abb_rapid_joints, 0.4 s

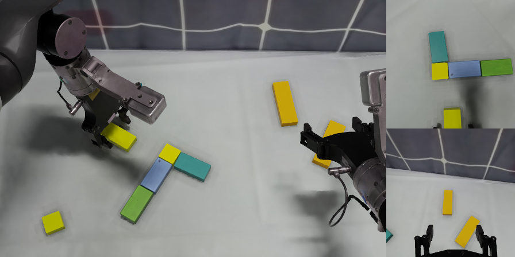R joints -7 17 -1 -125 25 62 -7, 462 -219 159, 79 14 -60, 16 -99 -2, 71. L joints -82 14 122 -36 -33 -16 -66, 522 138 35, -13 -22 -97, -86 51 -1, 51. Camera 117 -6 852, 45 0 -90, 1 -100 0
T_ROB_R: MoveAbsJ [-6.7,17.3,-0.9,-125.0,25.3,62.2,-7.4], vmax, fine, tool0;
T_ROB_R: g_MoveTo 70.6;
T_ROB_L: MoveAbsJ [-81.7,13.7,122.1,-36.1,-32.7,-16.5,-66.1], vmax, fine, tool0;
T_ROB_L: g_MoveTo 51.3;

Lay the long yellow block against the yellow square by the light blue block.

T_ROB_L: MoveAbsJ [-79.2,11.6,122.2,-32.4,-32.5,-18.0,-65.9], vmax, fine, tool0;
T_ROB_L: g_MoveTo 17.3;
